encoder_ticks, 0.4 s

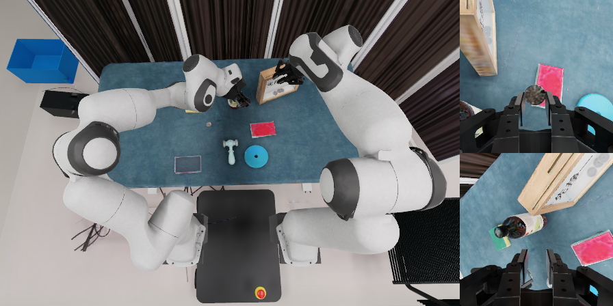R joints -4 -1 5 -124 39 128 -41, 572 -152 306, 18 49 -85, -40 -76 -52, 21. L joints 60 40 -81 -131 12 151 2, 521 -19 218, 5 -57 -82, -95 -28 14, 23. Camera -6 39 1136, 30 1 -95, 0 -100 -1
2000,2041,2105,638,2487,3510,1587,21,2731,2498,1127,554,2188,3766,2074,23

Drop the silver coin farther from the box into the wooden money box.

2002,2020,2103,590,2636,3489,1391,21,2722,2655,1098,698,2215,3565,2322,0
